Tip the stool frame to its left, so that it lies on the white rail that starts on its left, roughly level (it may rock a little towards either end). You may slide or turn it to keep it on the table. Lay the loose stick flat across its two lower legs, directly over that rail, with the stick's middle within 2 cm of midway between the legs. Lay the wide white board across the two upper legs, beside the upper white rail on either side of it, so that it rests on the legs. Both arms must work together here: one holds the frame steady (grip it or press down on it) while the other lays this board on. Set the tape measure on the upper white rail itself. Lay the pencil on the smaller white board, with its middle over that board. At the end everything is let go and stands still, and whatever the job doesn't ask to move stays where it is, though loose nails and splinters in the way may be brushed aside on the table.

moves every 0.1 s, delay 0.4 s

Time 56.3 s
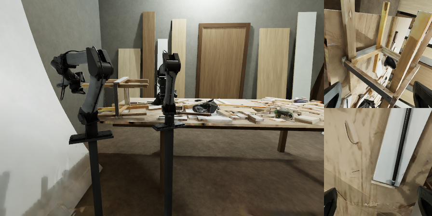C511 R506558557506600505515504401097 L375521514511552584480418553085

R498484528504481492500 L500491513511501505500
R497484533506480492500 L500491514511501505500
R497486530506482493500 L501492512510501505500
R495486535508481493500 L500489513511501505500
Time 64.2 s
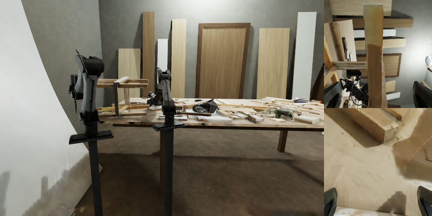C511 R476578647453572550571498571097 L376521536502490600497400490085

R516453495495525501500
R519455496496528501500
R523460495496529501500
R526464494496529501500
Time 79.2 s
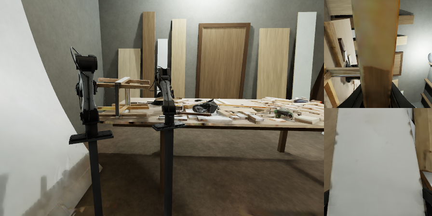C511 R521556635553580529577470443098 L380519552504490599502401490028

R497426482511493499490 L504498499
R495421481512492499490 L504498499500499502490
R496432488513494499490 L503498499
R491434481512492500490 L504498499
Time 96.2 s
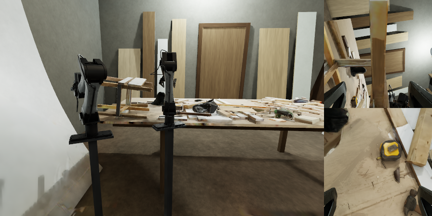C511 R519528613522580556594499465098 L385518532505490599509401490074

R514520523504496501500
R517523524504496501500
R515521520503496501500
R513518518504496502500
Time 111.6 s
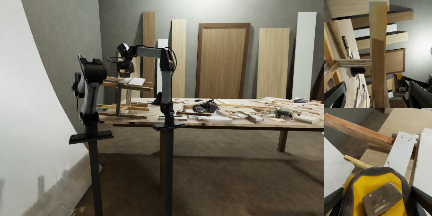C511 R429496571466552578593505537079 L384518533505490599510401490074

hold
R498509498
R498515496
R497519495
R498521496
R499519499
R500517500
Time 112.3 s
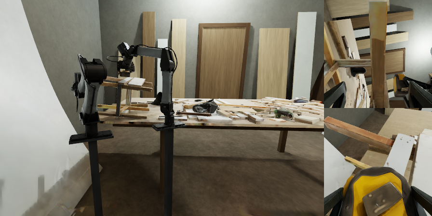C511 R429495570465551579593506538079 L384518533505490599510401490074

R501516500
R501514500
R500514500
R500516500
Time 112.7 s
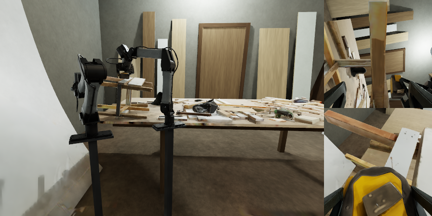C511 R428499569465551578592504538079 L384518533505490599510401490074

R501516500
R501514499
R501510500
R501509500
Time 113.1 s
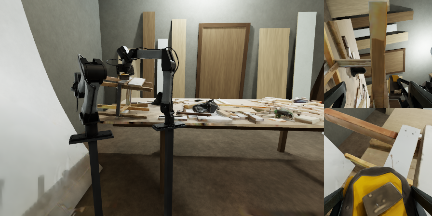C511 R428501569465551579592505538079 L384518533505490599510401490074

R502510500
R502510499
R502509500
R501509500
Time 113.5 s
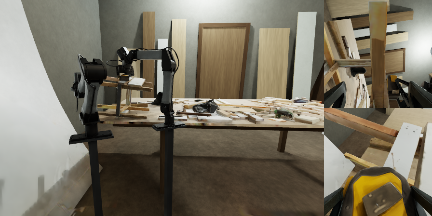C511 R428503569465551579592505538079 L384518533505490599510401490074

R501509500498499497490
R501509500498499497490
R500509500498499497490
R500508500498499497490
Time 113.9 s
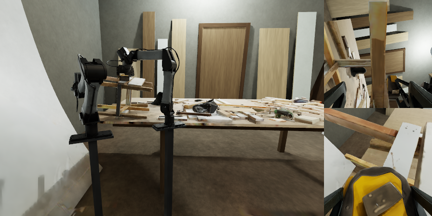C511 R428503569464550579592506538079 L384518533505490599510401490074

R500508500498499497490
R501508500498499497490
R500508499498499497490
R500508498498499498490
R499508498498499498490
R500507499498499498490
R500508499498499498490
R500507498498499498490
R499507498498499498490
R500504497498499498520
R501501496498499498520
R502497496499499498518
R501489497
R506478489503500501500
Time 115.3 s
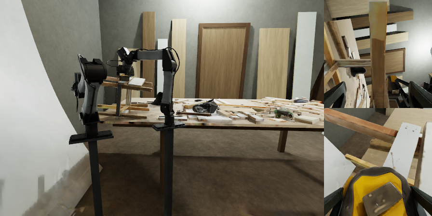C511 R428503569464550579592507538079 L384518533505490599510401490074

R509468481506500502500
R514456472511501504500
R519444469515503507500
R520447481514505509500
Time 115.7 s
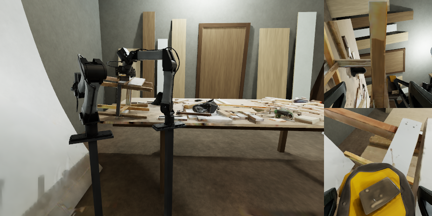C511 R429504568465552578592505538097 L384518533505490599510401490074

R518460494511506508500
R513474504508507505500
R508481505506506504500
R506481504505505504500
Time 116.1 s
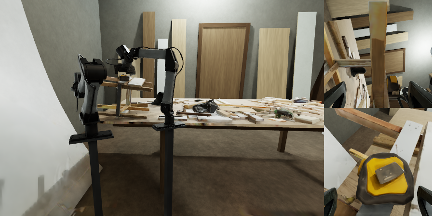C511 R430499559461548578590503543097 L384518533505490599510401490074

R505481503505504505500
R504482502504503505500
R502483501504502505500
R501484500503501505500
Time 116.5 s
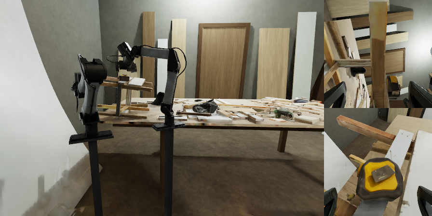C511 R432495558462544581591503541097 L384518533505490599510401490074

R500485500502500505500
R500488500501500504500
R500493500
hold
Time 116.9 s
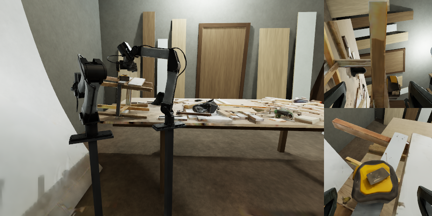C511 R433494559465543583592502538097 L384518533505490599510401490074

R499502500
R499502500
R499502500
R499502500
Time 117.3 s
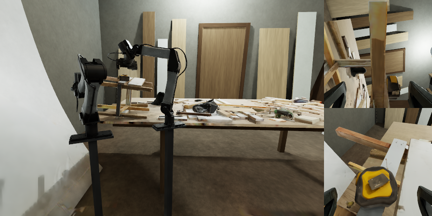C511 R434490559464539585593505537097 L384518533505490599510401490074

R499502500
R499502500
R499502500
R499502500
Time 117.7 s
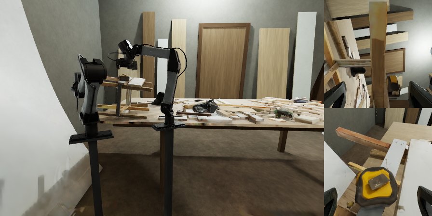C511 R434490559464539585593505537097 L384518533505490599510401490074

R499502500
R499502500
R499502500
R499502499
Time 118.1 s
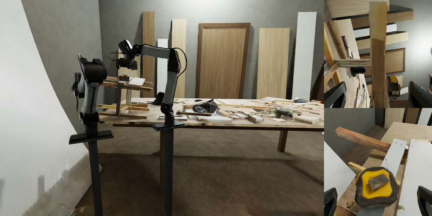C511 R434490559464539585593505537097 L384518533505490599510401490074

R499502500
R499503500
R499503500
R499503500
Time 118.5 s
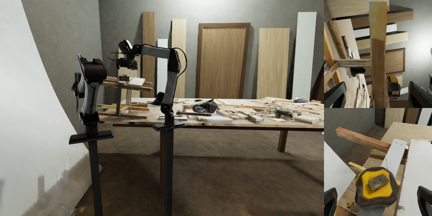C511 R434489559463539585593505537097 L384518533505490599510401490074

R499503500
R499503500
R499503500
R499503500
R499503500
R499502500
done
